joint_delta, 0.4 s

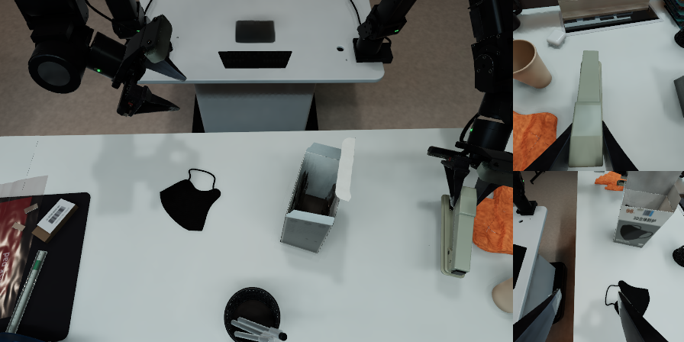R joints 5 93 86 -71 -51 -76, 316 -139 227, 4 79 -61, 100 -7 -2, 63. L joints 16 102 72 -14 24 21, 482 369 120, 71 -20 -67, -24 -97 3, 28. Camera 729 -4 707, -47 0 -88, 1 100 0

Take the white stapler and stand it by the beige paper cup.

R500500500500500500501 L478585556551445453472
